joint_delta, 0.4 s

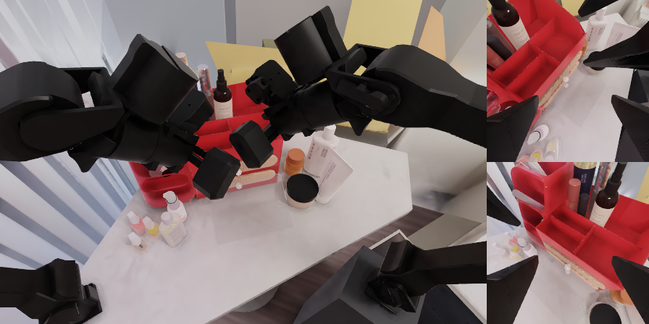R joints 0 72 73 -45 1 1, 232 -43 257, 48 54 -69, 75 -66 0, 86. L joints -4 71 74 -54 -11 -16, 177 37 249, 45 -46 -76, -68 -73 3, 86. Camera -101 -10 571, 63 -3 -78, -5 -100 0

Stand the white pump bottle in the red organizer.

L548461403423457346480
